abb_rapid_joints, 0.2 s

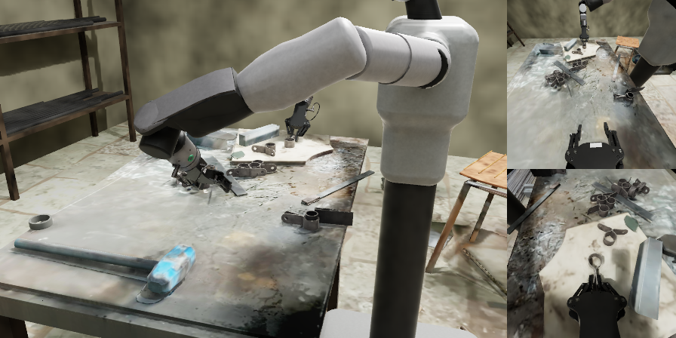R joints 60 74 -85 -66 41 -20 72, 383 -372 31, 6 65 -75, 100 -9 0, 12. L joints -111 59 145 -65 -67 -28 -79, 415 320 136, -8 -70 -71, -99 11 0, 56. Camera 37 1234 565, 27 -89 -37, -96 -29 -1
T_ROB_R: MoveAbsJ [59.7,74.5,-85.5,-65.8,41.1,-20.0,72.4], vmax, fine, tool0;
T_ROB_R: g_MoveTo 11.7;
T_ROB_L: MoveAbsJ [-111.3,59.4,145.0,-65.4,-67.3,-27.5,-79.4], vmax, fine, tool0;
T_ROB_L: g_MoveTo 55.6;

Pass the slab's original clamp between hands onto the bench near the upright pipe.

T_ROB_R: MoveAbsJ [59.8,74.5,-85.4,-65.5,41.1,-20.1,72.7], vmax, fine, tool0;
T_ROB_R: g_MoveTo 0.0;
T_ROB_L: g_MoveTo 56.3;
